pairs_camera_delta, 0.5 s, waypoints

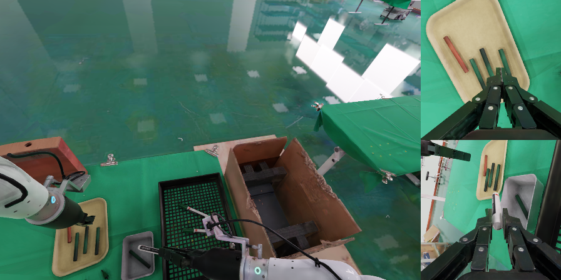R -131 321 535, -90 7 42, 42 32 85, 13. L -399 264 594, -20 51 83, 98 16 14, 0. Camera 778, 7 -65 -75

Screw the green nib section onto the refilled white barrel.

R: position x=+0 y=+0 z=+0 grip=-13 | L: position x=+7 y=+91 z=+23 rotation rx=-5.9 ry=-6.6 rz=-20.9 grip=+21
